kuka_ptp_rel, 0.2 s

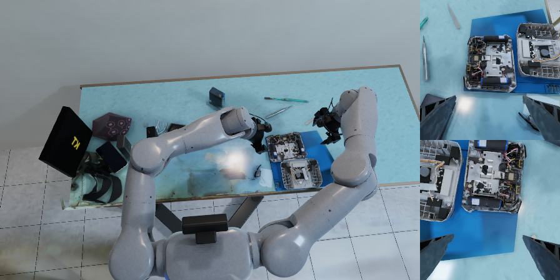R joints 24 -36 -60 -45 46 -33 80, 427 -486 114, -4 24 -97, 99 15 0, 82. L joints -1 -94 9 -66 -75 45 -24, 412 -258 121, 4 -55 -83, -100 -8 1, 81. Camera -14 -10 1219, 38 -3 -93, -8 -100 -1

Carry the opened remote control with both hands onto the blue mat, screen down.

END
